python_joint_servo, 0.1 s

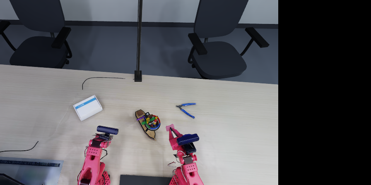R joints -15 -80 69 32 -76, 197 -144 149, 90 23 -36, -32 93 -20, 5. L joints 7 -55 51 66 90, 163 176 94, 47 -3 -88, -15 -99 -4, 18. Camera -105 24 878, 57 0 -82, 4 -100 3
right.servo_j([-0.267, -1.398, 1.208, 0.556, -1.329])
right.gripper.move(0.005)
left.servo_j([0.122, -0.955, 0.883, 1.145, 1.565])
left.gripper.move(0.018)

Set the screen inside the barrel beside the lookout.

right.servo_j([-0.385, -1.541, 1.378, 0.190, -1.444])
right.gripper.move(0.000)
left.gripper.move(0.017)
